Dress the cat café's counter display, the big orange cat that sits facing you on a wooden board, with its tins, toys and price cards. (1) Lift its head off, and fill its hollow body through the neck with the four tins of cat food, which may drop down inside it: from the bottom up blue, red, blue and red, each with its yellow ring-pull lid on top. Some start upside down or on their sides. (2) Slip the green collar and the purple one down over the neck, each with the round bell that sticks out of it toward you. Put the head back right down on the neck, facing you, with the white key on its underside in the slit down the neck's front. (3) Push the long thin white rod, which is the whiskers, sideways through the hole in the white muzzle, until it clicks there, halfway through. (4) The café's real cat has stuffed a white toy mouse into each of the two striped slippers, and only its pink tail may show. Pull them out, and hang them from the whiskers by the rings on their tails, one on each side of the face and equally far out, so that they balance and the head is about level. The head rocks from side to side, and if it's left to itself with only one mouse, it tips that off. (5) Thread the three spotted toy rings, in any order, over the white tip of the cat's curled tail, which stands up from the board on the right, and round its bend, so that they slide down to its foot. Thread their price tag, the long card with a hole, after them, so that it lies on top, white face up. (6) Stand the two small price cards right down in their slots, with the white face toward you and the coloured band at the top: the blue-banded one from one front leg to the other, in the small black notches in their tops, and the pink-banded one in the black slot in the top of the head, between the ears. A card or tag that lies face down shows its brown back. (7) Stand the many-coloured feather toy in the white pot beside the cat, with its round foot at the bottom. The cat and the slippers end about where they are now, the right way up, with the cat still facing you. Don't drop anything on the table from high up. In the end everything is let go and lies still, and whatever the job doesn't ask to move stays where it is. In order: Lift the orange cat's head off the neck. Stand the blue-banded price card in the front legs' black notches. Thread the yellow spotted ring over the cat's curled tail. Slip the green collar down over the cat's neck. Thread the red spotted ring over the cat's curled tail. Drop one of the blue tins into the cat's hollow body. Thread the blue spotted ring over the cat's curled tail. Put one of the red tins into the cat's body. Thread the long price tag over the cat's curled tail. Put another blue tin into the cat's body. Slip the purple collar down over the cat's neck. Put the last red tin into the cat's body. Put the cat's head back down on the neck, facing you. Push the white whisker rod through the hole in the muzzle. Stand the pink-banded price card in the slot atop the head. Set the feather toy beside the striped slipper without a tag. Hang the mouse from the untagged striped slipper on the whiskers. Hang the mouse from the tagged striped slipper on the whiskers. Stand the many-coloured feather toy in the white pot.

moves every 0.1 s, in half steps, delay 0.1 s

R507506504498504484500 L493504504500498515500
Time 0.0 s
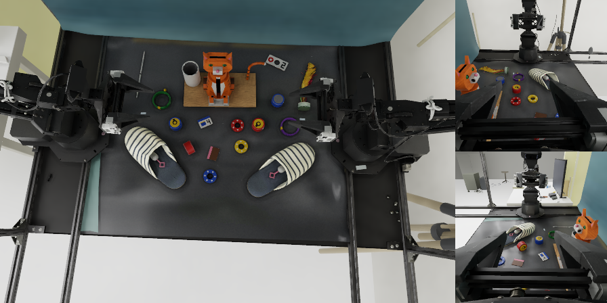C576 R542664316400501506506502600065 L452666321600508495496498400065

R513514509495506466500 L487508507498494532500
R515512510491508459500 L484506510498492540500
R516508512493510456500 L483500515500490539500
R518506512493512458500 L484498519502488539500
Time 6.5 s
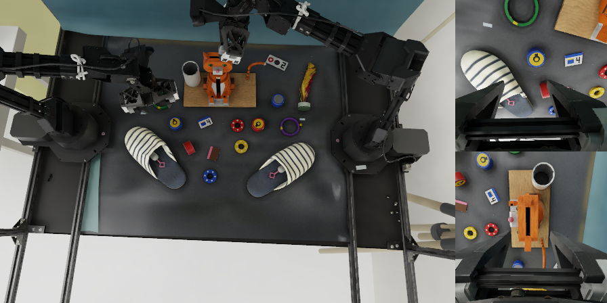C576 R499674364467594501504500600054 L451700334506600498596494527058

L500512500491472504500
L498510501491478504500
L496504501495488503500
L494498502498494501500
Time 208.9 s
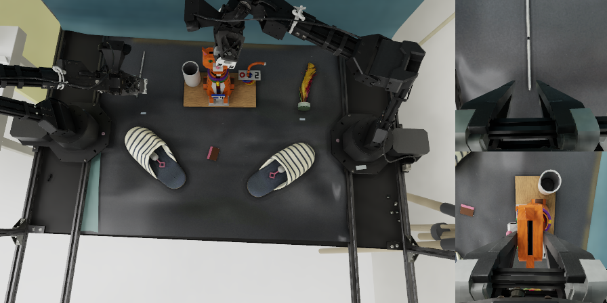C576 R495674360466594500504501600032 L422721361506592540599499489027

R504498514
R503492510
R503492510
R502492508
R502490508
R503492510
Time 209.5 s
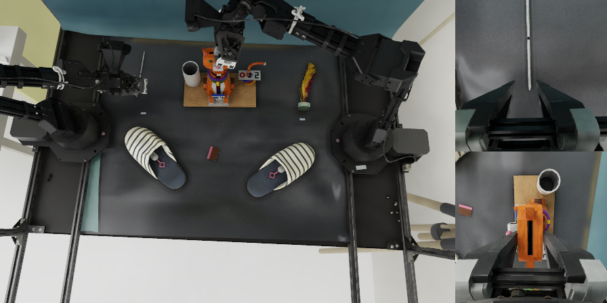C576 R496675361465594500504501600032 L422721361506592540599499489027

R502492506
R501492502
R500492500
R500494500
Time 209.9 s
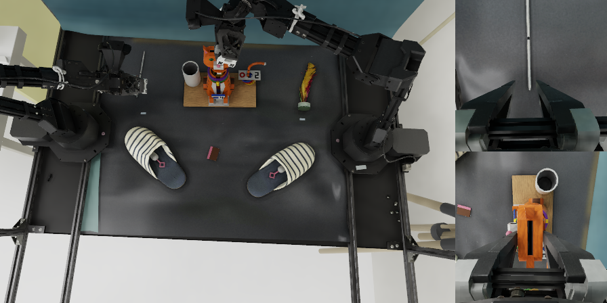C576 R496674362465594500505501600032 L422721361506592540599499489027

R500494500
R500494500
R500494500
R499494498
R500494500
R500494500
R500496500
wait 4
R495518503 L506520498
R491534506502498499490 L510536499
R494546508 L512542499
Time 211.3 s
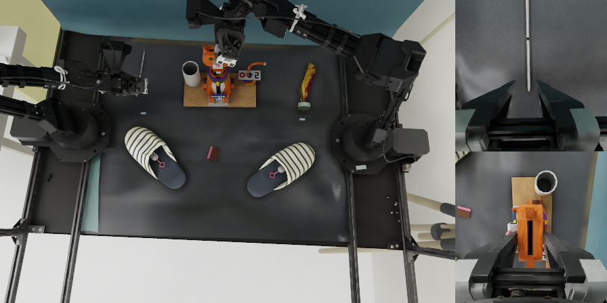C576 R495674363463593501504500600032 L423723362506591540600498490027

R499542504 L506536500
R501534502 L500530506
R502530501 L498524507
R502528501 L494520508
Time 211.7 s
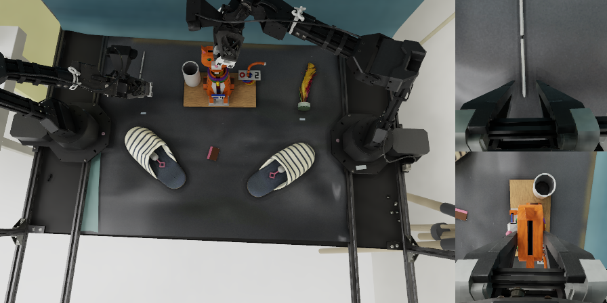C576 R494676363462593502504499600032 L425729363506591540599499488027

R502528499 L494518508500498500500
R502528501 L492518508
R502524499 L492516508
R501516502 L491514506
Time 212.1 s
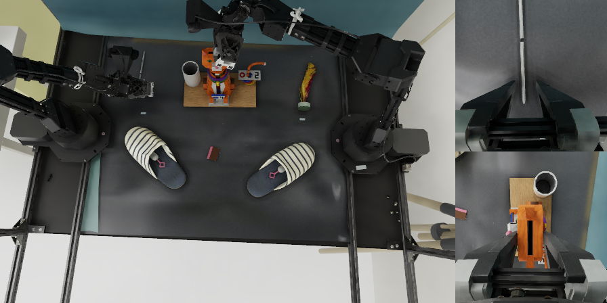C576 R495679363464593501504500600032 L425731364506591540599498489027

R500506500 L492510502
R500504500 L492506500
L494504500
L493504498
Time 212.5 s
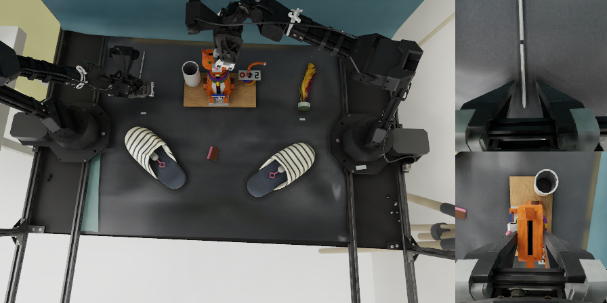C576 R495679363465594501504501600032 L425732365506591540599498488027

L493502498
L493502498
L493504498
L496502499
R500504500 L494502500
R500508500 L493502498
R498510501 L494504500
R498512501 L493502498
R498510501 L496502499
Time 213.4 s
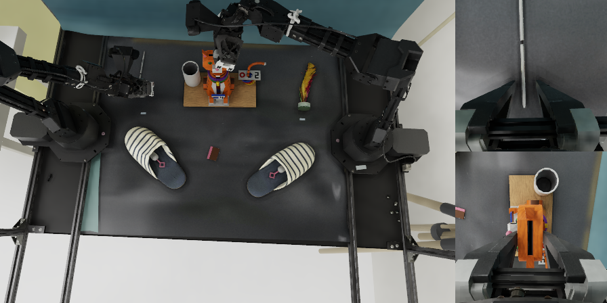C576 R495681363465594501504501600032 L425732365507591540599498489027

R498510501 L496502499
R498510499 L494502500
R498510499 L494502500
R498508499 L494502500
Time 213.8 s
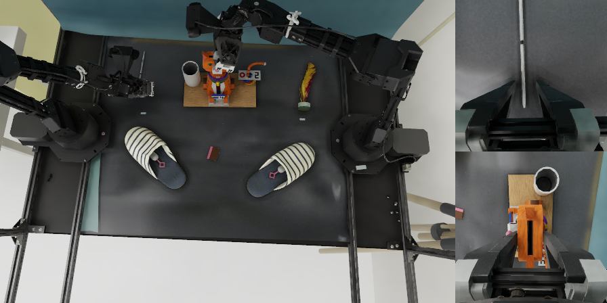C576 R495683363465594501504500600032 L425732365507591540599498489027

R498504501 L494502500
L494502500
L494502500
L496502499
L494502500
L496502499
L494502500
L494502500
L494502500
L494502500
L494502500501498502473
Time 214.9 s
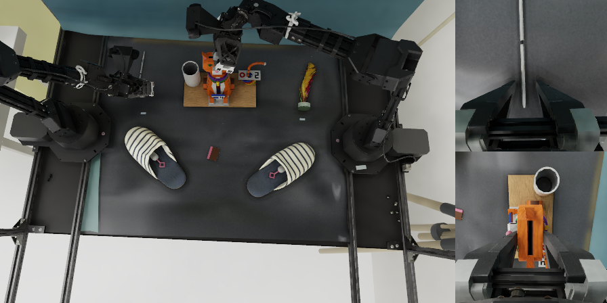C576 R495683363465594501504500600032 L424732365506591541599498489020

L496502499500498500473
L499502496498498501486
L499500496
hold
